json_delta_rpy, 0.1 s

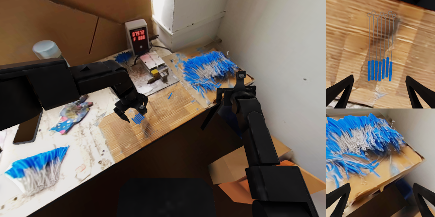R 610 -275 89, 84 -10 -53, -2 -99 16, 99. L 515 142 35, -20 -19 -96, -71 70 1, 86. Base. Camera 217 25 600, 50 0 -87, 0 -100 0

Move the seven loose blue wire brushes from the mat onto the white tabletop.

{"left": {"position": {"x": 0.3, "y": 0.5, "z": -0.2}, "rotation": {"roll": 0.1, "pitch": 0.0, "yaw": 0.1}, "grip": 0.87}}
